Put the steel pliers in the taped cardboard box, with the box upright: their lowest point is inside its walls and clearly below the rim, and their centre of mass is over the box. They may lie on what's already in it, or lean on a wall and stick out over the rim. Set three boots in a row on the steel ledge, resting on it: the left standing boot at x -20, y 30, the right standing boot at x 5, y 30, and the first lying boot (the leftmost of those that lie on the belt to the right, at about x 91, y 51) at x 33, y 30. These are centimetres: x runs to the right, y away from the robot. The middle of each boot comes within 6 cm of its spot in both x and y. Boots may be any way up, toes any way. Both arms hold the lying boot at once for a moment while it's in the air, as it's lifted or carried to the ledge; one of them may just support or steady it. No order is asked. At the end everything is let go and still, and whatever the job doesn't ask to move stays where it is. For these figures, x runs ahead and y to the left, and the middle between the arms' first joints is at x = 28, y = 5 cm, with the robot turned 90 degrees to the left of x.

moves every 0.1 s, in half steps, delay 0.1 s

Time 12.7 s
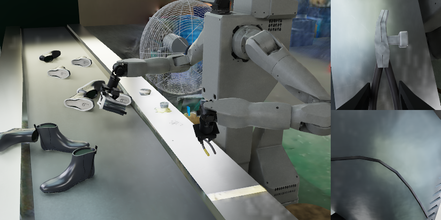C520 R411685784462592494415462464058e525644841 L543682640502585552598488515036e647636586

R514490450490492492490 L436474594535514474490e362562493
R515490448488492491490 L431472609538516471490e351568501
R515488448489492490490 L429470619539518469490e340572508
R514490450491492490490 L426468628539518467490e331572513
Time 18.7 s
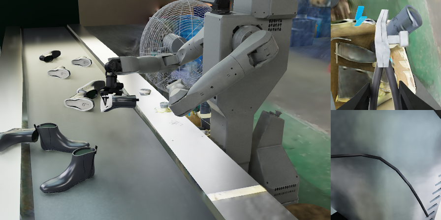C520 R426672731500588453418473450058e506641828 L539691793546567558582443501036e522645653

hold
L509510505497500501490
L516522510493500502490
L532542516488500504490
L548554521486498503490
L557556525487500502490
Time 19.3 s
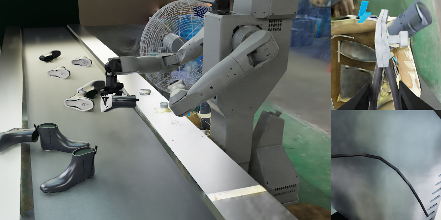C520 R426672731500588453418473450058e506641828 L541696794543572555584446506036e523647657

L553556524487500500490
L543560522489500502490
L539560521490498503490
L529568513493500502490
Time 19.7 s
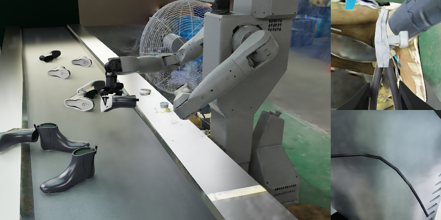C520 R426672731500588453418473450058e506641828 L549706798542576549585448510036e527652663

L520566509
L511560504
L509538499
L511530500
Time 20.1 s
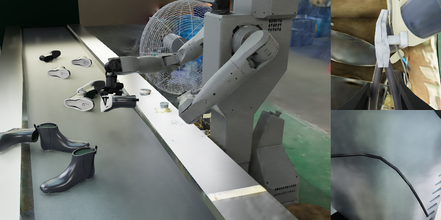C520 R426672731500588453418473450058e506641828 L553719800541578547585449512036e534659667

L508530501e528522504
L504534499
L511530498
L510520497
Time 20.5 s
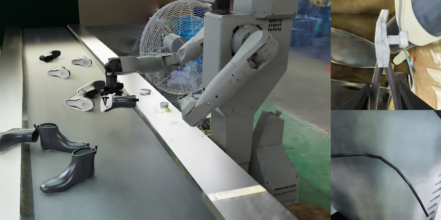C520 R426672731500588453418473450058e506641828 L553723800541578547585449512036e538662668

L507516498e525520501
L509518499e530522500
L511522498
L512524496
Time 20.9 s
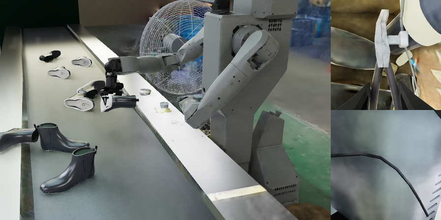C520 R426672731500588453418473450058e506641828 L553727801541578548585449512036e541665668

L505516498
L504510499499500502520e519514500
L506504502500500500520e518514502
L513504500499500497518
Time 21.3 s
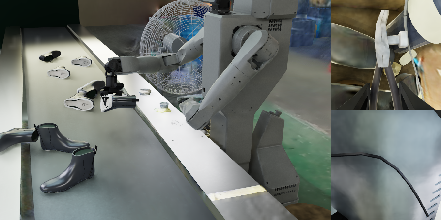C520 R426672731500588453418473450058e506641828 L553728801541578548585449512044e543666669

L507514492
L503516491
L503512492
L499508496
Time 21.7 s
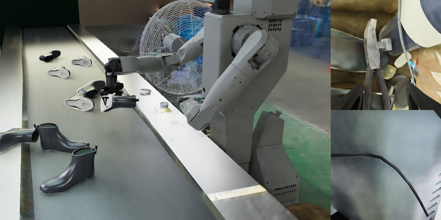C520 R426672731500588453418473450058e506641828 L555727802542577549584447511054e544667669

L501504498
L499504497
hold
hold
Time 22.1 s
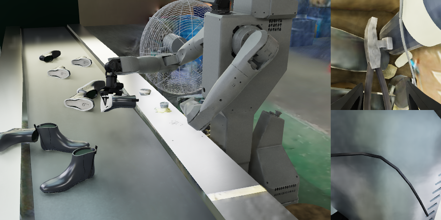C520 R426672731500588453418473450058e506641828 L555728801541577548585448512054e544667669

hold
L496478494503502503500
L491454490505504504500
L485414484508508507500
L463390478509510512500
L453384466510514519500
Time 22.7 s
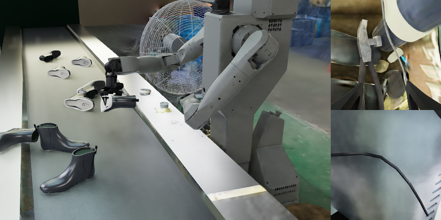C520 R426672731500588453418473450058e506641828 L555718799541577549586450507054e539663665

L446392455509516522500
L446414444506514525507
L441430438502514529507e431410445
L444442437500514530507e437408445
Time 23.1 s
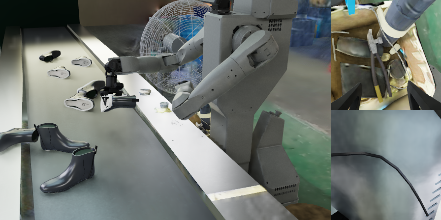C520 R426672731500588453418473450058e506641828 L545699791534580550593463496058e524648656

L444444437502514530500
L443442439502514530506
L444444437501514528505
L445444440502514529506
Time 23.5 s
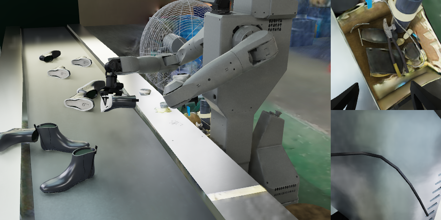C520 R426672731500588453418473450058e506641828 L535688779522585547597483486065e514632646

L446444442502514529500
L447446440501514528506
L447446440501514528505
L447446440502514530506
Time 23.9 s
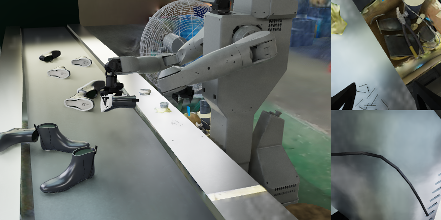C520 R426672731500588453418473450058e506641828 L525678768510588547597502476072e508614636

L446446438502512530500
L451452442501512526505
L452456444501512526500
L467470462500508519500e510464461
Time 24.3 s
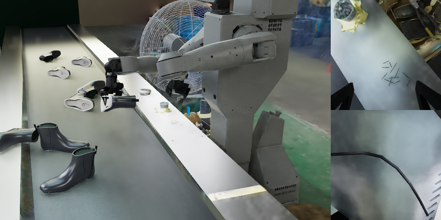C520 R426672731500588453418473450058e506641828 L515669757496587548592522468078e507597626

L469470461500508517500e516476457
L466472458503512520500
L478480462501510515500
L462472459500508519500e523486455
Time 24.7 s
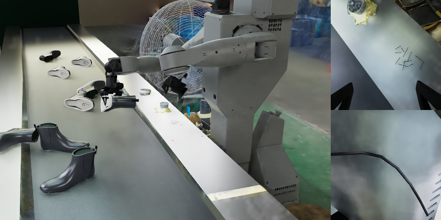C520 R426672731500588453418473450058e506641828 L509664749488586550586534461079e510590617

L460468458502512524500e531496445
L474482465503506516500
L473486458499506515505
L466476458500514523505e534500448
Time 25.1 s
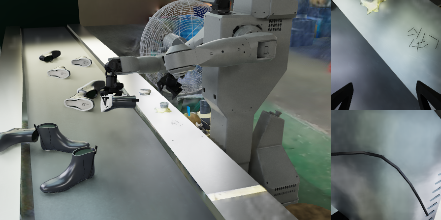C520 R426672731500588453418473450058e506641828 L501660742479583551578546457080e515588608

L470474466501510520500e534524453
L466484458505504517500
L471494451501512520500
L477486468501510515500e533520461
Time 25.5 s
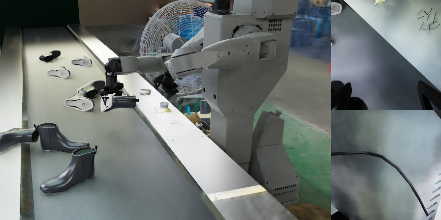C520 R426672731500588453418473450058e506641828 L495657734471579554566557452083e521588600

L462476463501506520500e542534456
L461486456504510525500
L483506460500506513500
L470492459500506517500e543532463
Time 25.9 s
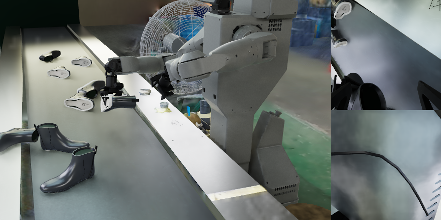C520 R426672731500588453418473450058e506641828 L488654727464574557553567448083e529591592

L459476462501514528500e551540459
L455490443503514527500
L455504431500512523500
L451486442502512529500e561536460
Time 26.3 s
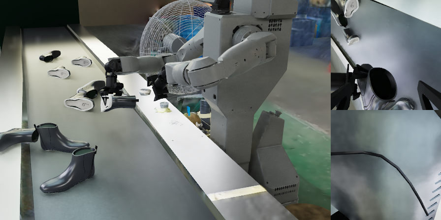C520 R426672731500588453418473450058e506641828 L480651718457566562535575444083e538595584

L456480452501510526500e558550468
L469492461501508520500e553554477
L484516462501506509500
L486506474501506509500
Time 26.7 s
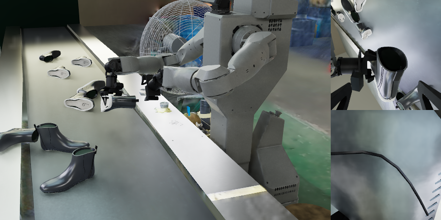C520 R426672731500588453418473450058e506641828 L472648710450557566517581443083e548601578

L483492481500504511500e528538493
L485490484501504509500e529548498
L492502487502504505500e529548498
L499522485500502500500
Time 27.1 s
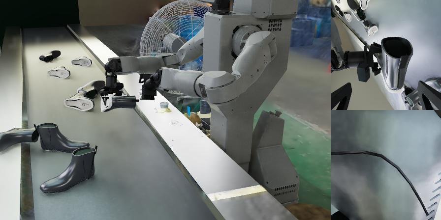C520 R426672731500588453418473450058e506641828 L468644707448551568507582444083e552606577

L495508490499502502500
L493496491501502504500
L491490490500504506500e515522499
L495494492e513522500
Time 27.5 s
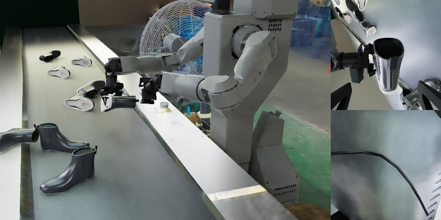C520 R426672731500588453418473450058e506641828 L468646705449551569505582444083e555610576

L499506496
L508514501
hold
hold
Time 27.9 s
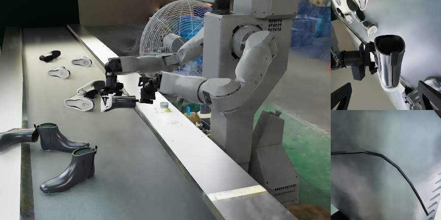C520 R426672731500588453418473450058e506641828 L467646704449550570504582444083e557612576

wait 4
L487506506
L475514510501502498500
L458526523501506496500
L450536533500510494500
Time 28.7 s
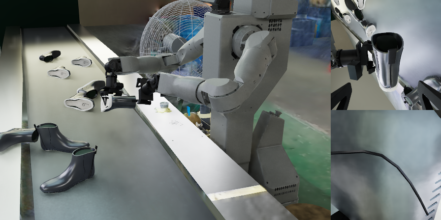C520 R426672731500588453418473450058e506641828 L463648704449551570504582443083e554613578

L447538536499508496500e453536547
L471522528e474532531
L485524531501502498500
L488528532
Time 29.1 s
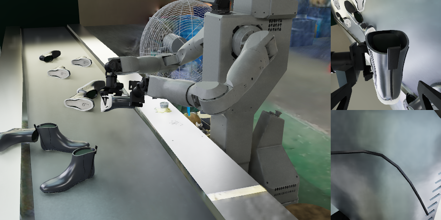C520 R426672731500588453418473450058e506641828 L455653709454552572504582443083e547618585

L480526533500502500500
L488520534
L490516526
L491512518e491522518
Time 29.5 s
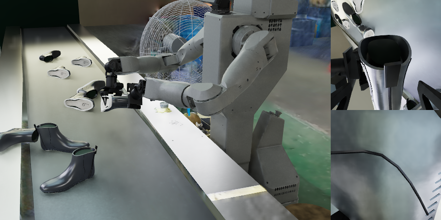C520 R426672731500588453418473450058e506641828 L452657714455553572504582443083e543620589

L493512514501502498500e494522517
L497512514
L497510514
L497508514
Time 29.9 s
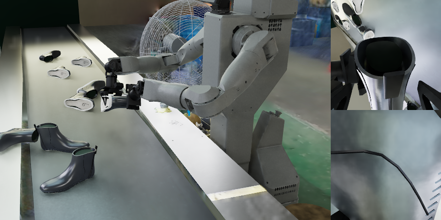C520 R426672731500588453418473450058e506641828 L450659717455552573504582443083e542623592

L495510515
L495510513
L499506508500500500460
L502504505499500502460
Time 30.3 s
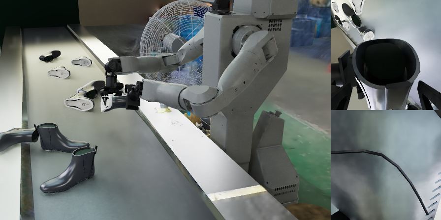C520 R426672731500588453418473450058e506641828 L449660718456553573504582443076e540624593

L501502503499500502474
L501500504502500501484
L501500504502500501484
L501500503502500501484
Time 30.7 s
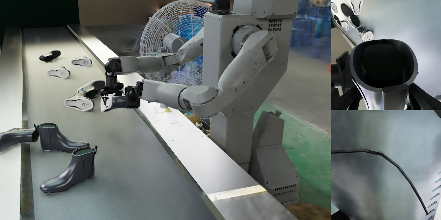C520 R426672731500588453418473450058e506641828 L449661718456553572504582443059e540624593

hold
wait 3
R515502495501500498490 L515502499
R527506491503498499490 L529506496503500499490
R550512484505498498490 L553514489504498499490
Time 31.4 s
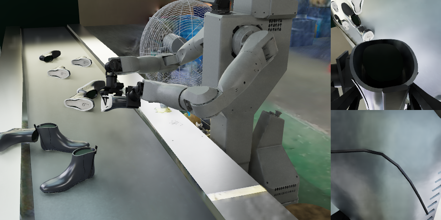C520 R427672731500589454418474449058e506641829 L450661718455552572504582443059e542625592

R566520481507496498490 L569520485507496498490
R575524480507496498490 L579524482506498496490
R549516488 L551516489
R545512488504498499490 L546514489503498499490e544522484
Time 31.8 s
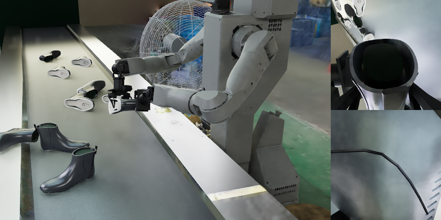C520 R439675728502591458419477447058e509641831 L462664715453550573507585447059e551627587

R555512484504496499490 L559516490504498499490e556526482
R574518478507494498490 L579524486508498496490
R552520487505496498490 L553520489504498495490
R547514487503496499490 L549514488503498497490
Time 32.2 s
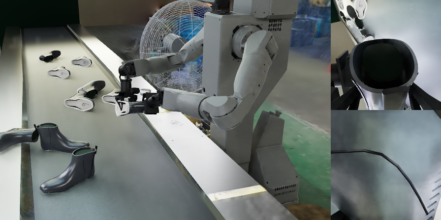C520 R449677725504592461420480444058e511641833 L473667713452547574508586450059e560630583

R554510486504496499490 L560516488504498499490
R571516479506496500490 L574518482507498498490
R550516486 L553518489506498496490e552516487
R547514487505496498490 L548514490e552516491
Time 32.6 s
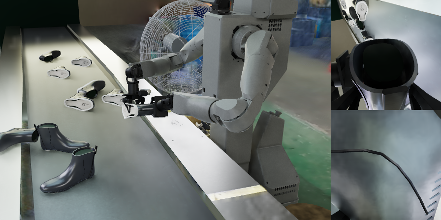C520 R460680723505593464421482442058e513642834 L483669710451545574510588453059e570631579

R552512485506496500490 L559516490505498498490
R574518478507496498490 L578520484508496496490
R550514484 L553516489
R541510487503496499490e502500501 L544512490
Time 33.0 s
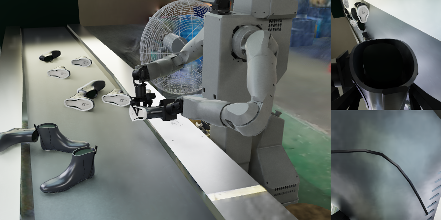C520 R470682720507595468422485439058e514643834 L494672708449542575512590457059e581633577

R543508486504498501490e500498500 L548514490503500499490
R536506488 L539508491e544506495
R522506493 L525506496e530510500
R503500497 L510506502501500498527
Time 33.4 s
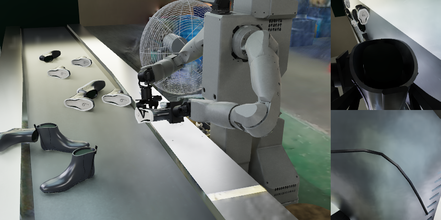C520 R477684718508595470423487438058e514643834 L501674706449541575512590459059e588633575

L508504503501500498527
L504502501498500499520
R504502499 L501504498
R504502499 L501504498
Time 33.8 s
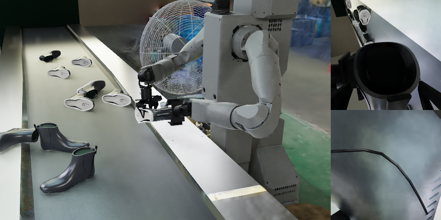C520 R477683718507595470422486438058e514644834 L502673706449540576512591460084e589634575

R504502499 L499504497
R504502499 L499504497
R504502501 L507496488
L515488476
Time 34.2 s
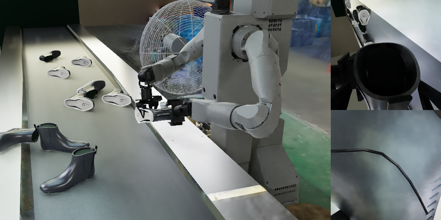C520 R477683718507595470423486438058e515644833 L502673706449541576512591460084e590633575

L527478455
R502500501 L534474440
L538472435
L524480451
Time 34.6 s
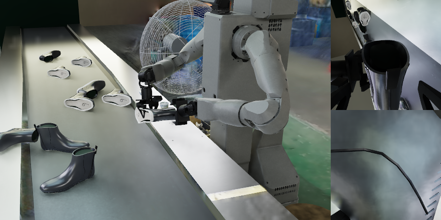C520 R477683718507595470423486438058e514644833 L509670699449541576513590459084e598627571

R522506493506490502490e486492497 L518478451
R543510486511482504490e479494488 L522472446
R552504480513480505490 L527466431
R528492480504488506490 L515482446
